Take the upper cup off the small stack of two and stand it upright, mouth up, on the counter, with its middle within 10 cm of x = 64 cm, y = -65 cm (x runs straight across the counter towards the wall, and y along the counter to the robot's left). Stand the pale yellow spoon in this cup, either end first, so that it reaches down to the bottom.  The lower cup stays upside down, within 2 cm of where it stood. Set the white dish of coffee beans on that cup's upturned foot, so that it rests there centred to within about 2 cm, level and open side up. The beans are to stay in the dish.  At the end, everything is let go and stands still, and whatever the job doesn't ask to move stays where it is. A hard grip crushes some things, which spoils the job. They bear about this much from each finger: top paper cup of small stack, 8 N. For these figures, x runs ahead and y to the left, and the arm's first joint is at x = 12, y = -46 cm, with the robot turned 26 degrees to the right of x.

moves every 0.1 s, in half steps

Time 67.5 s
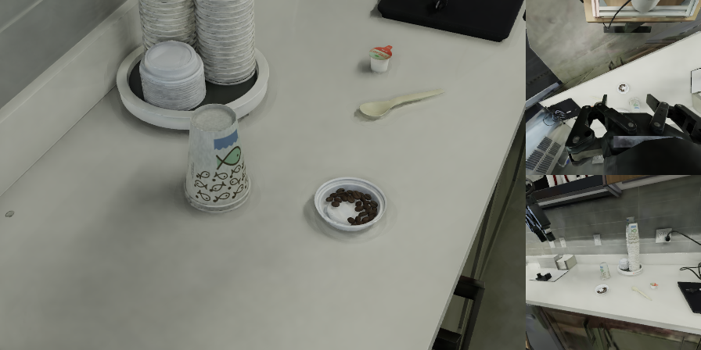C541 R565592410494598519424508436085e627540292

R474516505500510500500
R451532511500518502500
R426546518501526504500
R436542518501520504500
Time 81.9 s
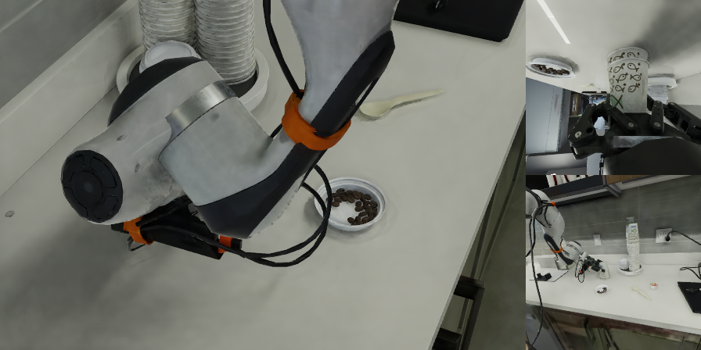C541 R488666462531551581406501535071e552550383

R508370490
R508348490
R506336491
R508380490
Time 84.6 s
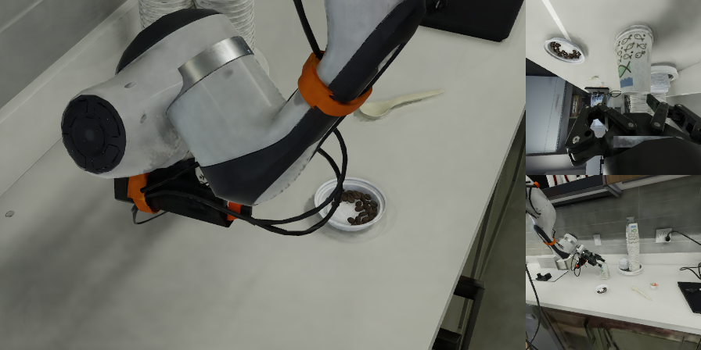C541 R491655459531553579406503535084e557541377

R475566519507498503500
R482568513
R485580509
R491588504
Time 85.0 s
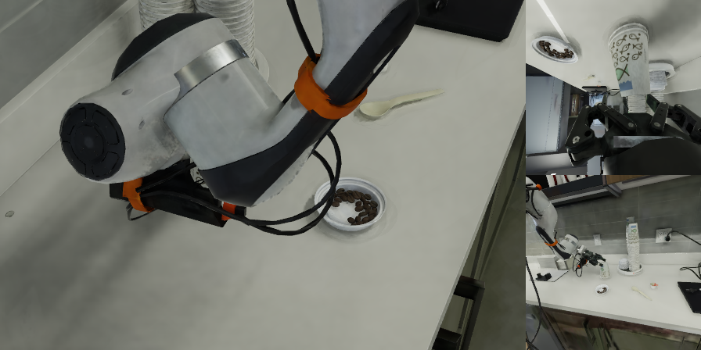C541 R489655461529551581406500534084e555543377

R492596501
R496602499
R499606496
R503612493495502495500
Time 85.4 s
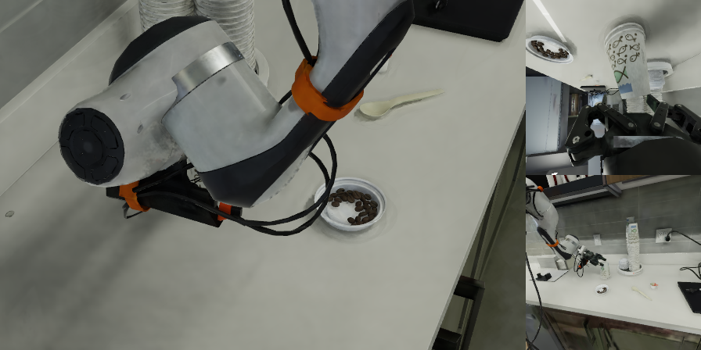C541 R488655463528549582406498533084e555543378

R504618491493502495500
R506624489493502495500
R510622486491502494500
R511622484491502494500
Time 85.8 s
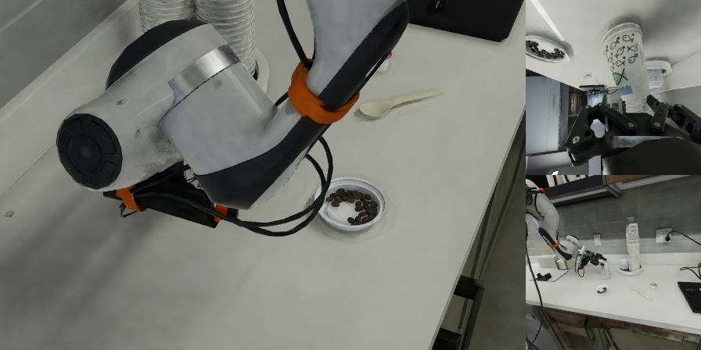C541 R486655464528548583406497533085e554544378

R513622483489502494500
R515622481489502494500
R517622481488502492500
R517622481488502492500
R517622481488502492500
R517622481488502492500
R520606478488502492500
R524590477488502492500
R528576475486502492500
R530560472486502492500
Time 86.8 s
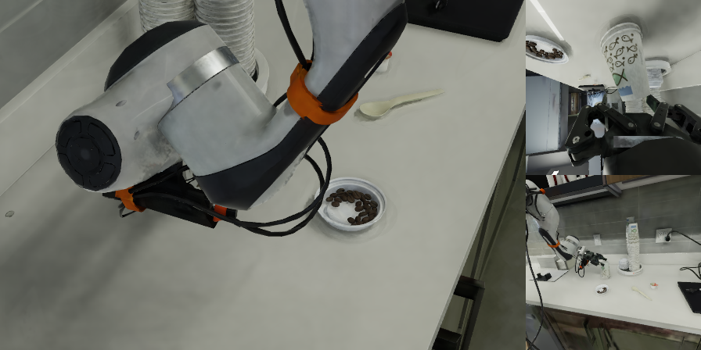C541 R486655464527548584406496533085e554544378

R533544472486502492500
R537530469486504492500
R533516472489502494500
R526502475491502496500
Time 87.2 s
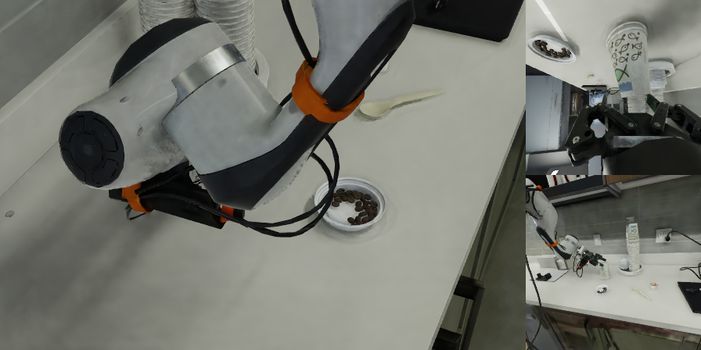C541 R489655462530549582406499534084e555543377

R514488477493500497500
R506472479
R485474464
R472480448
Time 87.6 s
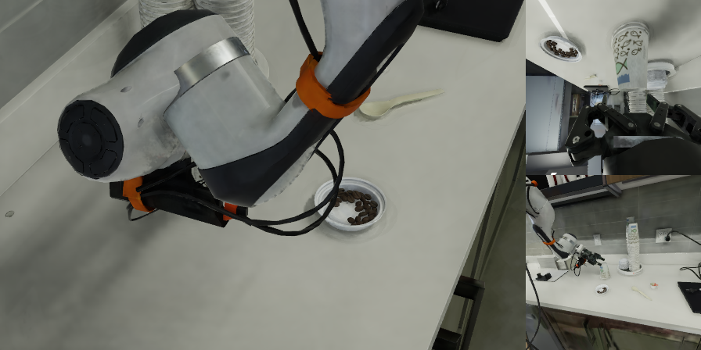C541 R489652458530552580406501534084e556540375

R465500439
R467514443
R475520452
R486518470506504497500
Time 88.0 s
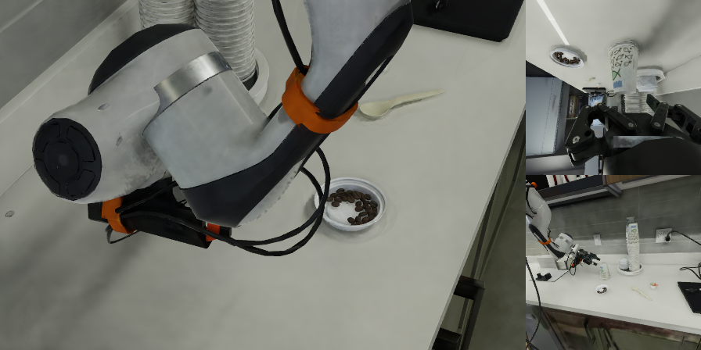C541 R484653450527553580405501532084e554540373

R493524483506506497500
R496528491506506499500
R497528492506506499500
R493528493506506499500
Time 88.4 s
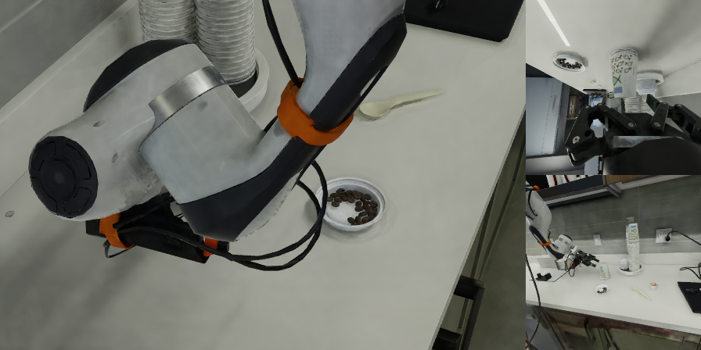C541 R484656448528554580405502532084e553541373

R491524494506506499500
R489522496508506499500
R487522498508506499500
R488518500508504499500
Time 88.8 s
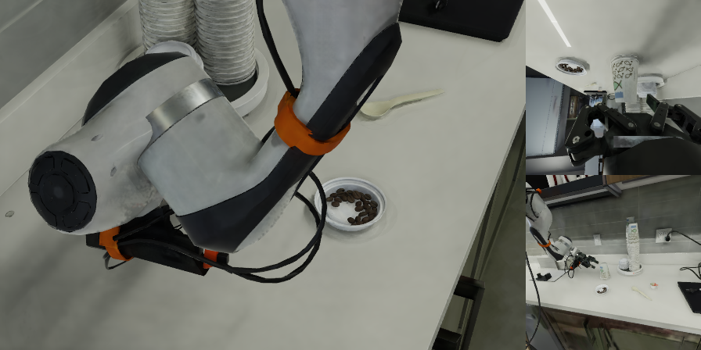C541 R484659446528554579405502532084e552542373

R486514502508504499500
R489508506508504501500
R487504508508504501500
R488504510508504501500
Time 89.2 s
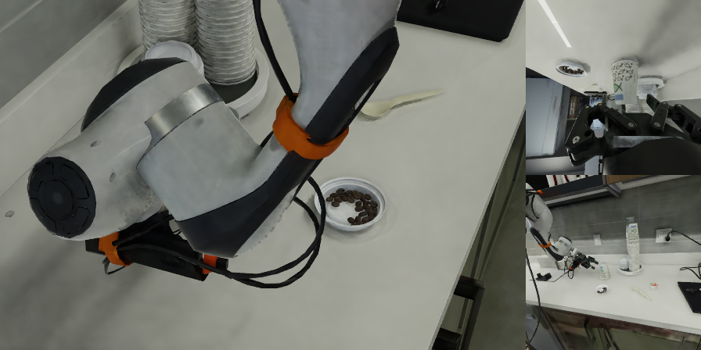C541 R484660445529554579405502533084e551543374

R488504510508504501500
R489504508508504499500
R491504506506502499500
R493502505
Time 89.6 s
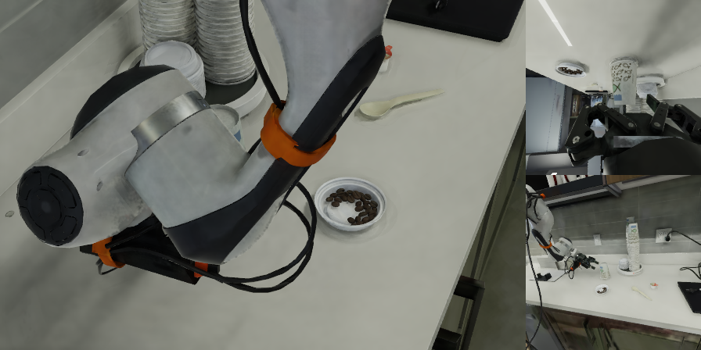C541 R483661446530552580406502535084e549545374

R497500505
R501498504
R503496504
R502496500
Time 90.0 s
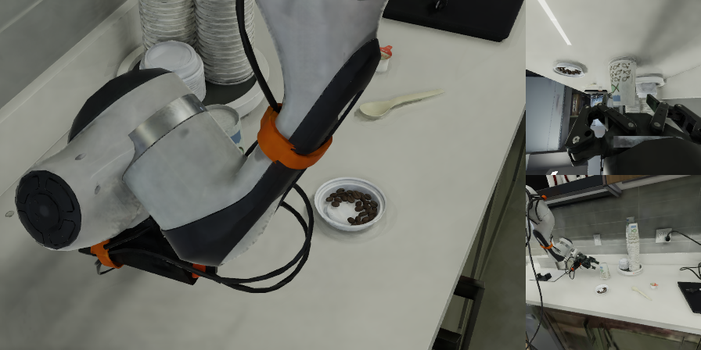C541 R482661447530551580406501535084e549546375

R502496498
R502496498
R502496498
R502496498
R502496498
R502496498
R502496498
R502496498
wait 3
R504502497
R504502497
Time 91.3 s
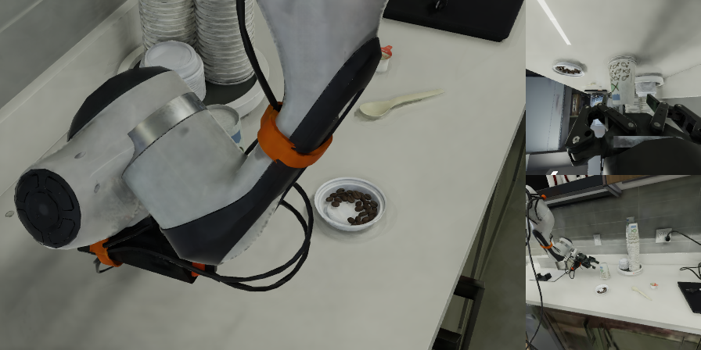C541 R482660447530551581406501534084e549545374

R504502499
hold
hold
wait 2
R505510515
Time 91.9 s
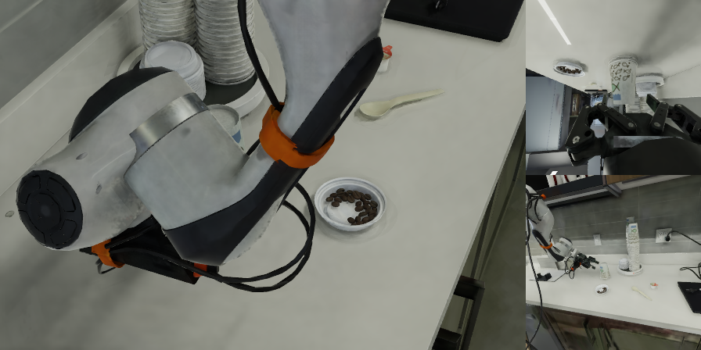C541 R483660447530551581406501534084e549545374

R510520531
R512530545
R512538553
R510544553
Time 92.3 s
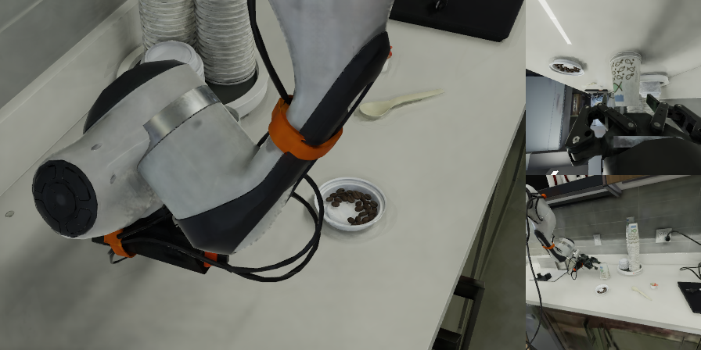C541 R486662452531551580406501535084e550546376

R505546548
R497542541
R492538536
R487534531
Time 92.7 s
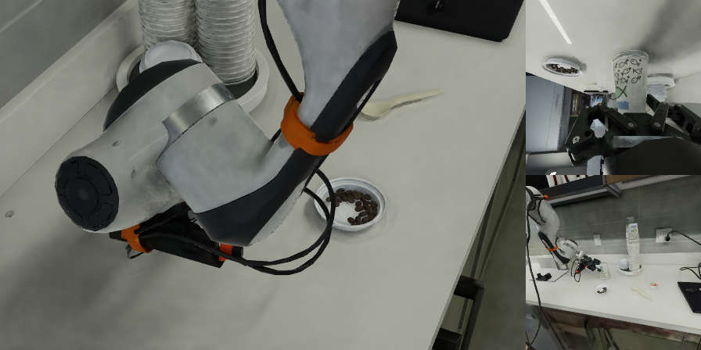C541 R489665456531551580406502535084e550547378

R485532529
R485530529
R487530529
R487530529
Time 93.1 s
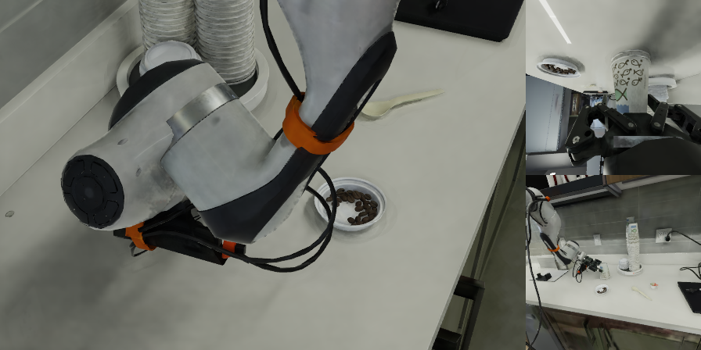C541 R489667459531551580406503534084e550548379

R487528527
R486526521
R483524517
R482522515
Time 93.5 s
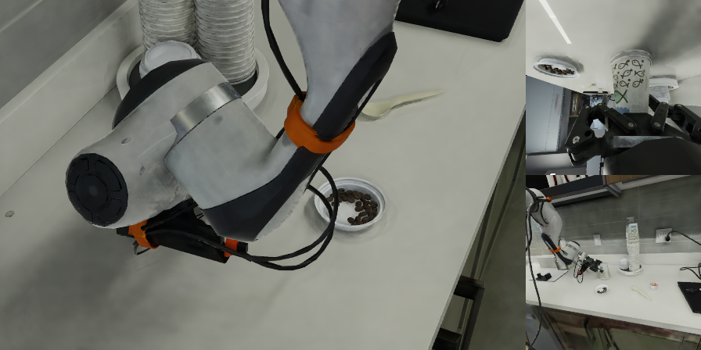C541 R490668460531551580406503535084e550549380

R482520513
R482520513
R486518511
R489514508
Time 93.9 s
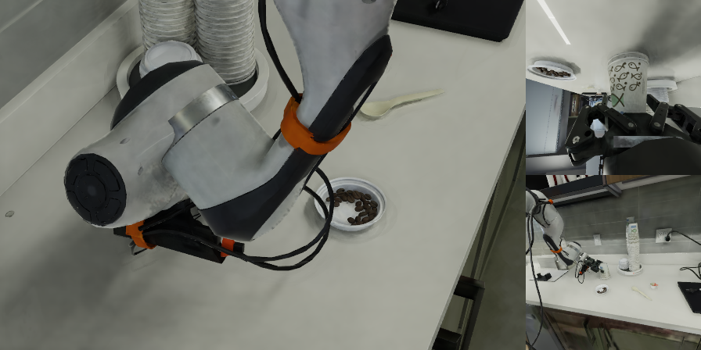C541 R488670461530552580406502534084e549551381

R492508503
R496500501
R498496498
R500494498
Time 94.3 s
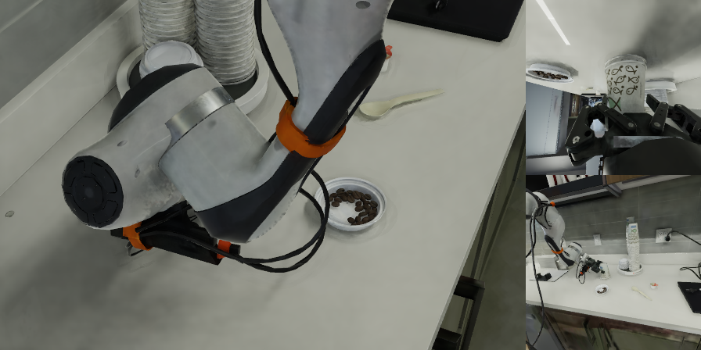C541 R487671462530552580406501534084e548552382

R502494498
R504496497
R504496497
R504496499
R504496499
R504496497
R504496497
R504496497
R504496497
R504496497
R504496497
R504496497
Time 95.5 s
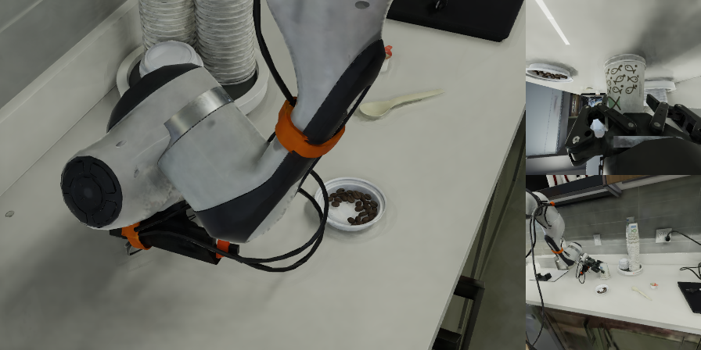C541 R487670462530551580406501534084e548552382

R504498497
R504498497
R504500497
hold
